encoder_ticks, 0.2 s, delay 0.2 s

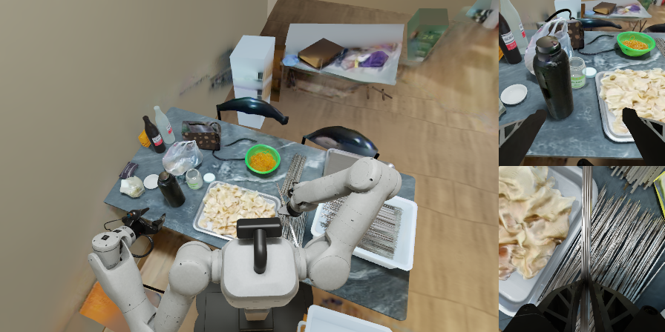R joints -131 62 102 -131 155 11 -16, 300 -157 107, 11 15 -98, 22 -97 -12, 10. L joints 132 -65 -165 -129 -17 50 -79, 256 404 275, 75 -31 -58, -36 -93 3, 82. Camera -190 25 1287, 55 -1 -84, -3 -100 -1
557,2759,3204,562,3815,2169,1868,10,3551,1309,165,583,1849,2613,1147,82

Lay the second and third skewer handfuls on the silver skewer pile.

349,2698,3348,544,3932,1948,1635,0,3551,1309,165,583,1849,2613,1147,82
